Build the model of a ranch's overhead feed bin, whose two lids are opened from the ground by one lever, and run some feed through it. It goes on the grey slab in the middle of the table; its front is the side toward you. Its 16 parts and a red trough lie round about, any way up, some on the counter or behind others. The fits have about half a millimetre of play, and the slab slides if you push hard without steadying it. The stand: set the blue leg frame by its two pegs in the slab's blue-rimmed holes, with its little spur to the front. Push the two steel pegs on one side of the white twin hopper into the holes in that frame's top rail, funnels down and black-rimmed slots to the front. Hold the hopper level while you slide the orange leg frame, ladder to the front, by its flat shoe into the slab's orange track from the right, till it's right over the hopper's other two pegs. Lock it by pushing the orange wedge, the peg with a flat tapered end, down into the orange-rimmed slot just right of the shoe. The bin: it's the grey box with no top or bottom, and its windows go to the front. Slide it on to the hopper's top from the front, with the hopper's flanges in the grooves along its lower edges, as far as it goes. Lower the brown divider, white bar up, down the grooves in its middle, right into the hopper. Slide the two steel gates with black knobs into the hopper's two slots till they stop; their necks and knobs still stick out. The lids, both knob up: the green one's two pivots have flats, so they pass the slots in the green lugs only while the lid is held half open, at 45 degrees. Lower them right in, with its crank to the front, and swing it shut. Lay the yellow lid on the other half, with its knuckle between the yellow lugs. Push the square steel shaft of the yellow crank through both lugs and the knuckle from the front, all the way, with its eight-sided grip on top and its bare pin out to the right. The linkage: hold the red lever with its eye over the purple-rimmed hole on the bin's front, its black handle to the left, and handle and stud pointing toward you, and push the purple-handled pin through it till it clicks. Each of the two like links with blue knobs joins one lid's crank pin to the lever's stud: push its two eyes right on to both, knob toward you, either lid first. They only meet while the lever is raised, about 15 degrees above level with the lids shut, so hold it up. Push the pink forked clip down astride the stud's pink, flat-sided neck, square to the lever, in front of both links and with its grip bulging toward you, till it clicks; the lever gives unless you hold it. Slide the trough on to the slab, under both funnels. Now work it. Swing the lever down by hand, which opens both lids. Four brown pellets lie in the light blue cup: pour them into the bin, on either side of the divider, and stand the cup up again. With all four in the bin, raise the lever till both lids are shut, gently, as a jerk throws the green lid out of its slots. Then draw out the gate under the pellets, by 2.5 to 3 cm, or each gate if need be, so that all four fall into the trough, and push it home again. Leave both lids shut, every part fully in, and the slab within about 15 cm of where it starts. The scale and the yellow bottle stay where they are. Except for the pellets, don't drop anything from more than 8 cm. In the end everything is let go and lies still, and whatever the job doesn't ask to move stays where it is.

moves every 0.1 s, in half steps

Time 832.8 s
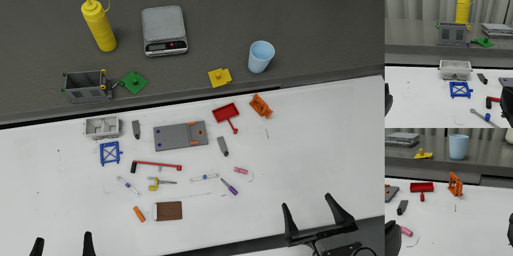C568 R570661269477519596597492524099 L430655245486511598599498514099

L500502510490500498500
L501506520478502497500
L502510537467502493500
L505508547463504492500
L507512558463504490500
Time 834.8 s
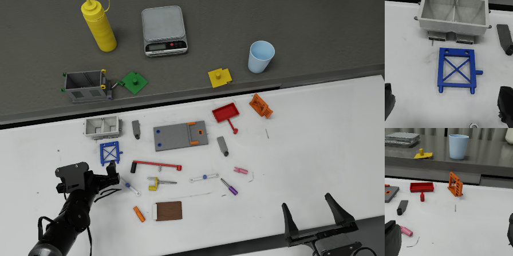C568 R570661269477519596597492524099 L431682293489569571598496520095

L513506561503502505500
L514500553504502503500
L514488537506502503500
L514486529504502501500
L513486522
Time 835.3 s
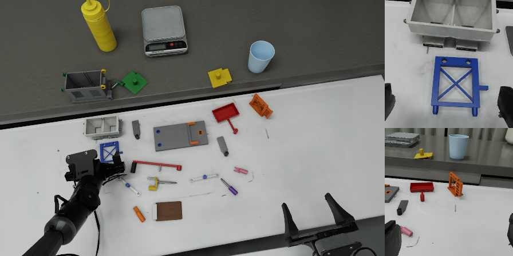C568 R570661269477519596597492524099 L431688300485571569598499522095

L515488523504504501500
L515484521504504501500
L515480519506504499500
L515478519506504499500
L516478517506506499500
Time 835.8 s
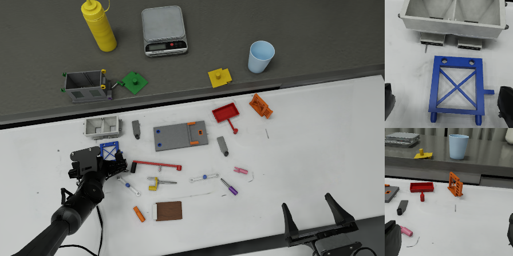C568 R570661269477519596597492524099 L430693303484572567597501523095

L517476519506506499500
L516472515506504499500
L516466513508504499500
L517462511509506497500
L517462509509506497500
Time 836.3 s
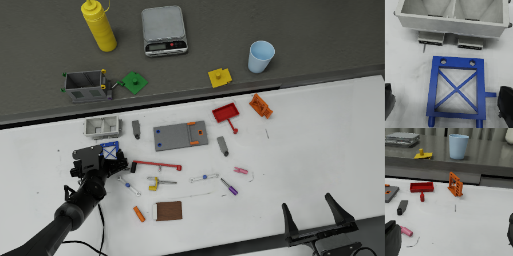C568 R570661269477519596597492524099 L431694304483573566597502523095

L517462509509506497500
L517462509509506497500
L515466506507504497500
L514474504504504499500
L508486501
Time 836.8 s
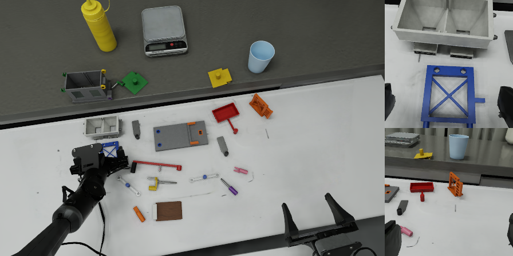C568 R570661269477519596597492524099 L432690305485571569598500521095

L504496501
hold
hold
hold
L496512510502500500485
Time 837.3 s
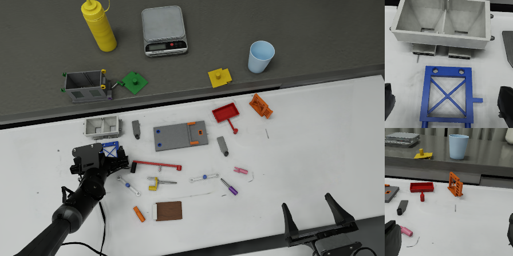C568 R570661269477519596597492524099 L433689305485571569598500520095

L493522519502500498485
L490532525502498498492
L488534526
L485524520
L483518520
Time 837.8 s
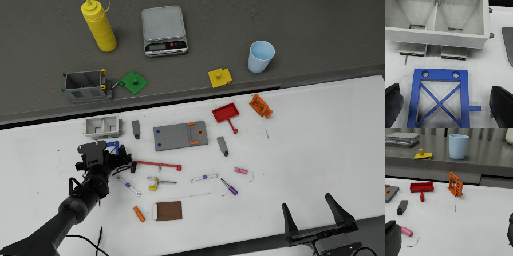C568 R570661269477519596597492524099 L434695309488571569598499518080

L481516517
L481516517
L484512514
L484510514
L484508514504496501500
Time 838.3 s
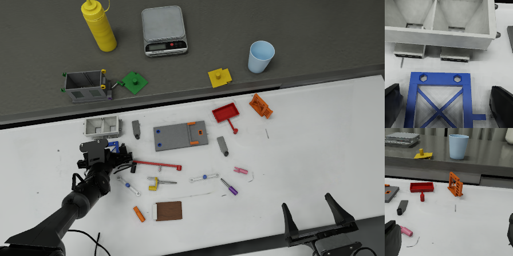C568 R570661269477519596597492524099 L433698311488572569598499518080

L484508514504496501500
L484508514504496501500
L484508514506496503500
L484504512506496503500
L485500508506496503500
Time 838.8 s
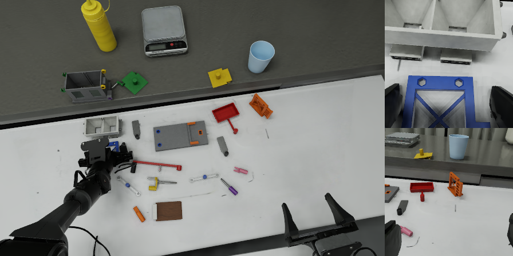C568 R570661269477519596597492524099 L433700312488571569598500518080

L485498506504496501500
L485498506504496501500
L485498504
L487498504
L489498504
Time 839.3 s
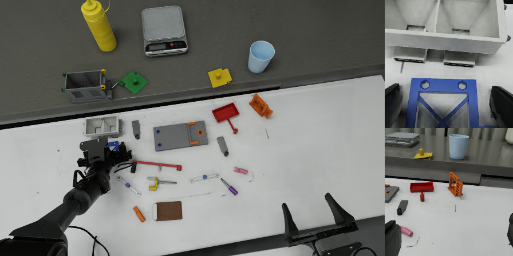C568 R570661269477519596597492524099 L432700313487571569598499519080

L491498503
L496498501
hold
hold
hold
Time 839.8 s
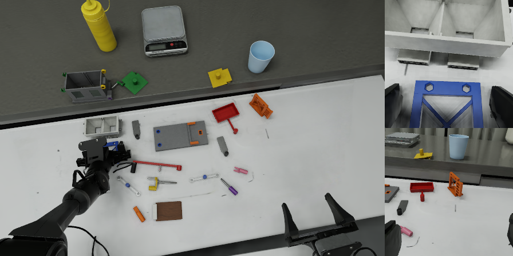C568 R570661269477519596597492524099 L431700313486570570598500520080

L500500500500500500460
L500500500500500500460
L500500500500500500460
L500500500500500500460
L500500500500500500460
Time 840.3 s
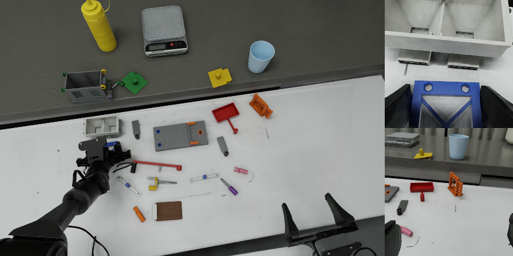C568 R570661269477519596597492524099 L431700313486570570598500520060

L500500500500500500460
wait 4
R481494503496490501494 L500494498
R461486504491480503494 L500486498
R436476508489470506488 L500478498
R423458512490466513491 L502470498
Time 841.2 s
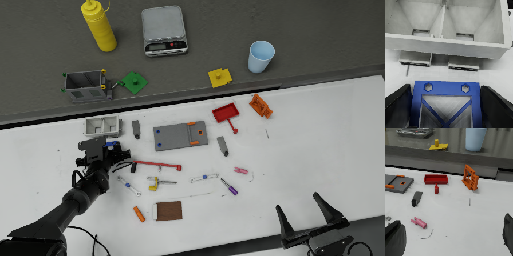C568 R564664269466526591593494536088 L431698313486570570598500520060

R444448511498476512500 L502474498
R439442515499478516491 L516464490502504500490
R431442515497476518491 L529454482506508501490
R437446514497480518495 L529460482504508501490
R435442514498480522491 L543460470508516501490
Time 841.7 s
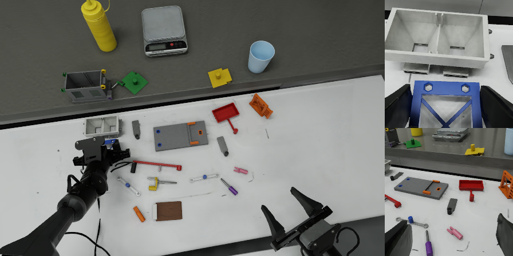C568 R553659269450527582586503551078 L432691312486567573598500519060

R431442515496480524491 L555456462512520504490
R435444516497482522495 L555458462514520502490
R430440517494482525491 L557454462520524503490
R426440517493480529491 L559450461524526504490
R435444514496480526495 L552458468520522503490
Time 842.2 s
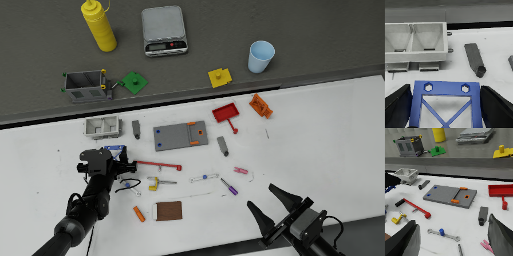C568 R540654270437526573577520560062 L443682304497558581600501504060

R431440515494478527491 L554456468522526503490
R423438516489474529492 L556452464524528504490
R437444512492480523495 L545464473520522503490
R436444510490478523491 L549462471522524503490
R433444516486478526491 L552458468526528504490
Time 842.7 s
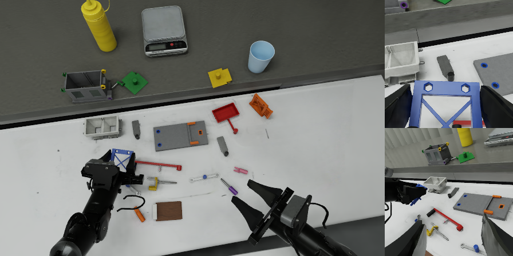C568 R527648271424522561564535568048 L452673299509547588599504488060

R422440518479476529492 L561450461530532503490
R418436517479472529500 L565446460532536503490
R420434520477472527500 L565446458532536503490
R420436522478472525500 L565446458532536503490
R418436519478472523500 L568446456532536503490
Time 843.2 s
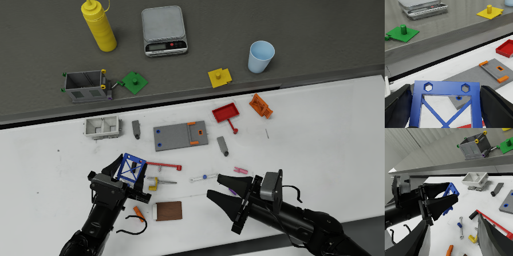C568 R511642273410519539542556571043 L464662291530528591593513466060

R418438519478472521500 L568444456532534503490
R445448517486482514500 L547462469522524502490
R453460513488486510500 L545462471520522501490
R456468511489486508500 L550460465522524502490
R464470512491490509500 L546466469518520499490
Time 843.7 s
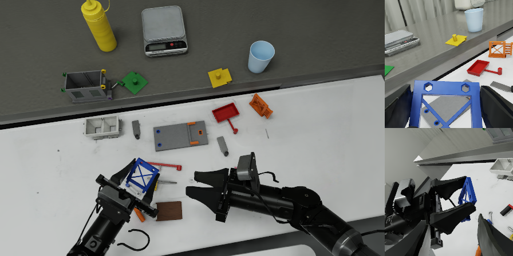C568 R499640273404519520527568568043 L474652284546514588585521452060

R477466515496498510500 L546464467518520501490
R489462517501504508500 L544464468518518501490
R495460519505508509500 L544464468518518501490
R497460520505508509500 L536472475514514500490
R497462520505508509500 L529480480510510500490
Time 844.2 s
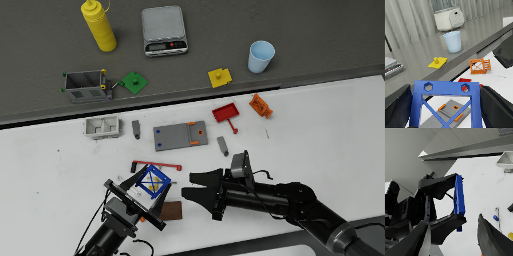C568 R497640272403519516525570567043 L482645278557505582578528444060

R499460520505508509500 L525484484508508499490
R499466518505508507500 L520486487506506499490
R500478514503506505500 L516488490
R503486509502506502500 L515490494502502498490
R501490504 L513492496502502500490
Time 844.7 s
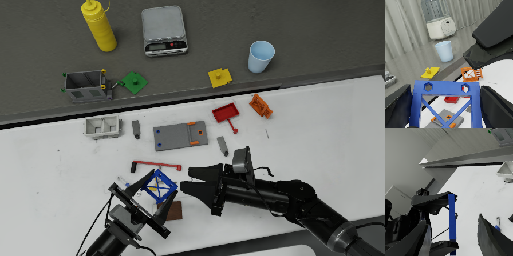C568 R497637274403516520525569567043 L486642274561502579575531442059

R502494500 L511492498
L512490500502502498490
L510494504
L505496507
L505498507
L505498507
L505498507
L505498507
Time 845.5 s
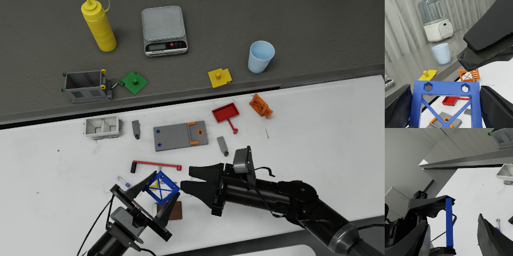C568 R497636275403516520526569568043 L487640273562502578574532441059

L503500507
L501500504
hold
hold
hold
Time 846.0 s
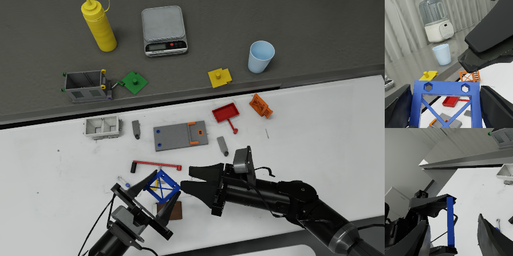C568 R497636275403516520526569568043 L488640274562501579574531441059

hold
hold
R486502502500498502486
R473504506500498502486
R464504508500498502492
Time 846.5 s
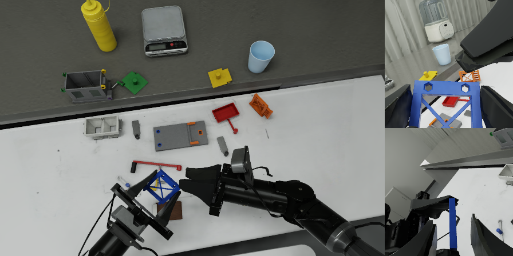C568 R495636274403515520524570568030 L488640274562501579575531441059

R462506512
R472506510
R476506510
R478504509
R479504507
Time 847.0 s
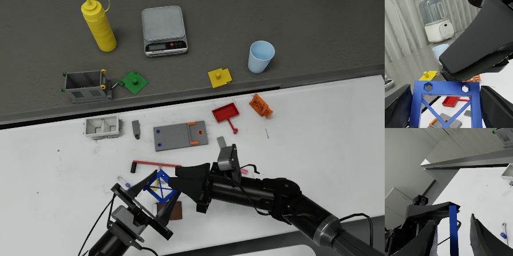C568 R489637275403515519524570567029 L488640274562501579575531441059

R481502507
R481502507
R485500506
R485500504
R487500504
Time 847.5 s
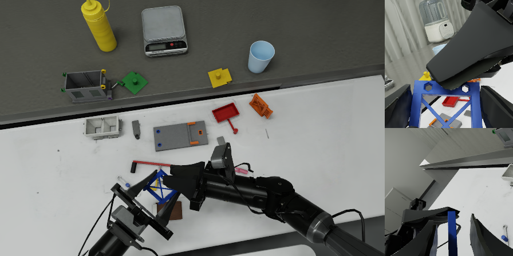C568 R487637276403516520525570567029 L488640274562501579575531441059

R489500502
R494500501
R496498501
R496498501
R496498499
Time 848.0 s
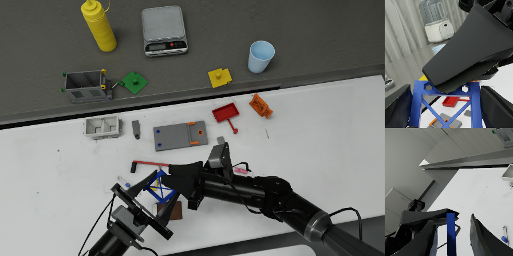C568 R486638277403516520525570567029 L488640274562501579575531441059

hold
hold
hold
R498498498502498502471
R500498498502498502471
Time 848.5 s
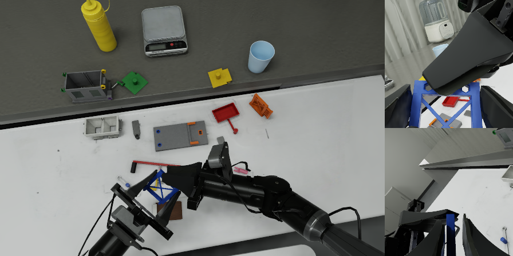C568 R486638277403516520525569568015 L488640274562501579575531441059

R500498498500498502486
R502500502500500500494
R502500500500500500494
R502500500500500500494
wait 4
R492512523501508492494 L500500500500500500514
R485526544503514484494 L500500500500500500512
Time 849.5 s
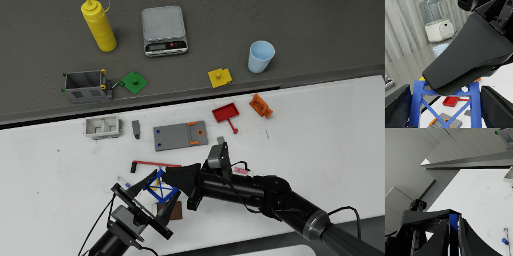C568 R485638278403516520525569568007 L488640274561501579575531441066

R478540563504524472494 L493500493500500500510
R474550571507528467494 L488502486
R477552569508530463494 L478504474
R478546563510530463494 L469510467
R480538560512530463494 L460510469
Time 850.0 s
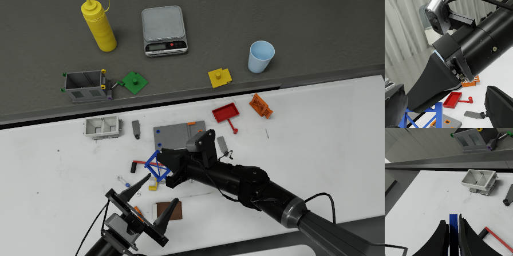C568 R480648292414535538551558563007 L485638270562499578574532441071

R483534558512530461494 L455512477494498501500
R485528556514530462494 L453512488489498502507
R487524555514530462494 L452512498488498502507
R489522555516530462494 L448514506484498501507
R491518555516532462494 L448512510484498501500
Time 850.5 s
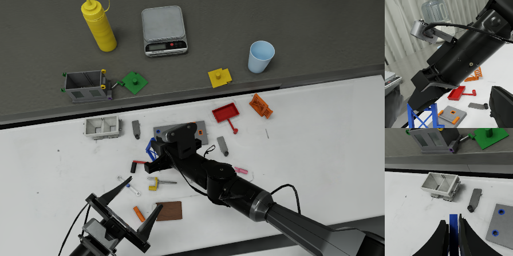C568 R475657302433551554574540553007 L476638268563502578574531440080

R493514558516534462494 L444506511484500499506
R494508560516534462494 L439504515482498499500
R494502562518534464494 L433512524478496498506
R494498562518536466494 L428520533472494500500
R501502559517534468494 L427538549468494497506
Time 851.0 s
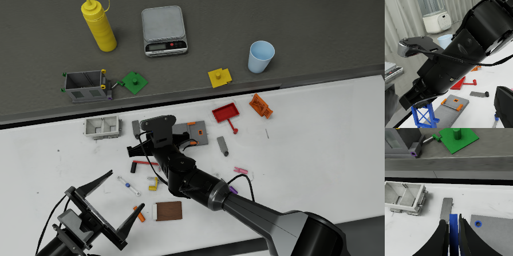C568 R470665314458560568591522536007 L466637270565510575570528435089

R507504556517534468494 L425554561466492497500
R513494543516526474494 L436552557472490496500
R519490533516522476494 L439558563472488496505
R524488530516518478494 L441558565474486496500
R524486528516516478494 L441562567474486496500
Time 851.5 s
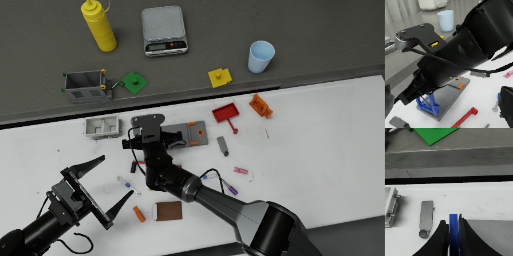C568 R468675320475564572597511523007 L458645278567522571568518429097

R524480524515514480494 L441566567474486496500
R525470520517512482494 L444566562476486496500
R525458518516510486494 L446562556478486497500
R528462517516508486494 L452554547482484499500
R530456515516508486494 L462536534488484500500
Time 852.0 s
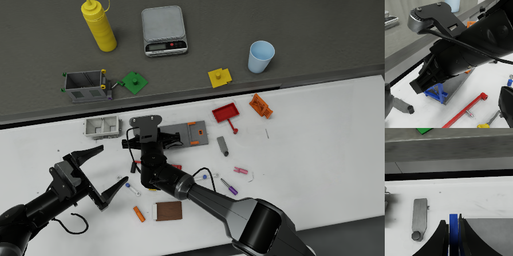C568 R467681322481566573598507520007 L452656288568530567568507427097

R530452515516508486494 L465534529490484500500
R530450515518506487494 L468532525490486498500
R530450515518506489494 L466534525490486498500
R530452515518506489494 L468530523490486500500
R532454515518506487494 L469528519492486501500
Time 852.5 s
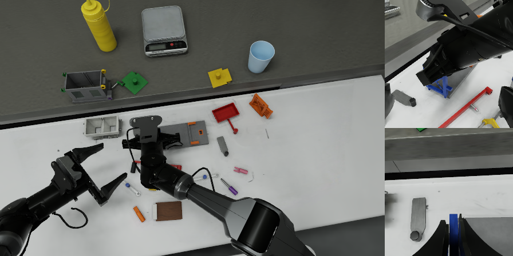C568 R467682322481566573598507519007 L450661291569532565568503427097

R532456515518506487494 L471526520492486501500
R532456513516506486494 L471526520492484501500
R530458513516506486494 L471526520492484501500
R530458513517504484494 L471520516494486501500
R530458513516504486494 L473516514496486501500
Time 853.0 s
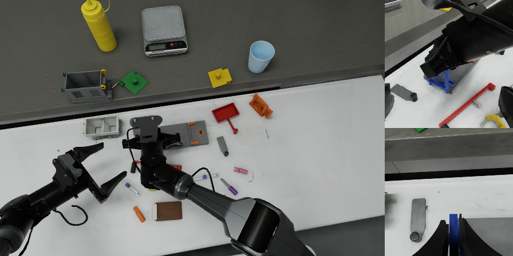C568 R467682322481566573598508518007 L449664292568534565568501427097

R532458513516504486494 L476512512496486501500
R530458513517504484494 L478510511496486501500
R530460513516504486494 L478508511496486501500
R524462512514504490494 L478508511498486502500
R517466511511504494494 L480506509498488500500
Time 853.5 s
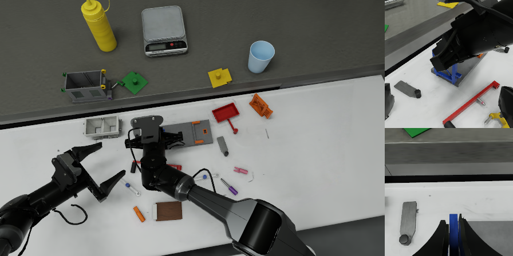C568 R470680323486563576598501518007 L447664293566535566570501429097

R507474507506502499494 L487504506498492500500
R501484504 L494504501
R496492501 L498504500
R494496501
R494498501
R496498501
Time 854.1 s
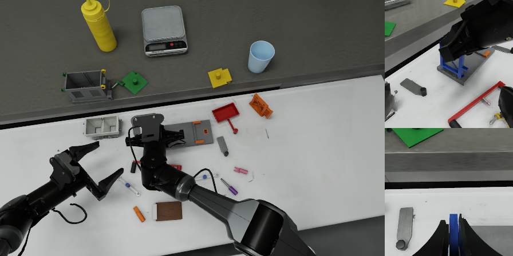C568 R471677324487562577599500517007 L446665294564536568572501431097

R496498499
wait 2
R504500501
R508500501502500500494
R512500500
R514502500
R514504500
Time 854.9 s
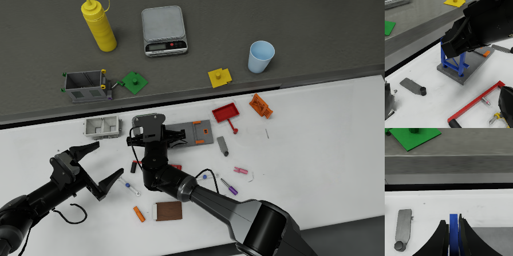C568 R473676324487561578599500517007 L446665294564536568572501431097

R516506501502500500494
R516506501
R516508501
R514506498
R516506499500502502494
